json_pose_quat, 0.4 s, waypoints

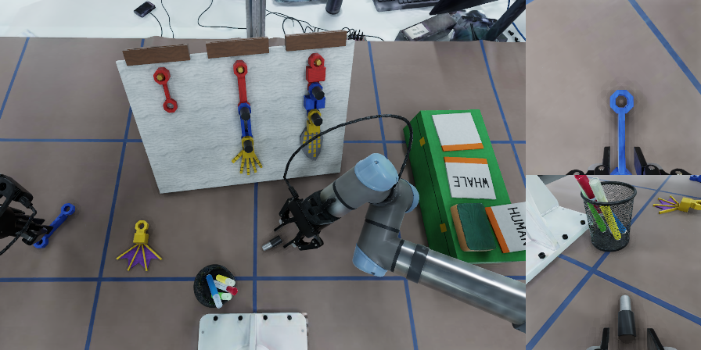R 309 -82 30, -30 57 -76, 88 47 0, 44. L 339 538 48, 11 -8 -99, -57 -82 0, 29. Camera 199 -14 797, 34 -2 -94, -1 -100 2
{"right": {"position": [0.309, -0.082, 0.030], "rotation": [0.294, -0.484, -0.805, -0.178], "gripper": 0.044}, "left": {"position": [0.339, 0.538, 0.048], "rotation": [0.023, 0.952, -0.297, 0.066], "gripper": 0.029}}

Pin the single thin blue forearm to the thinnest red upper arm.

{"right": {"position": [0.301, -0.070, 0.016], "rotation": [0.294, -0.486, -0.804, -0.177], "gripper": 0.005}, "left": {"position": [0.347, 0.529, 0.020], "rotation": [0.023, 0.951, -0.301, 0.066], "gripper": 0.000}}
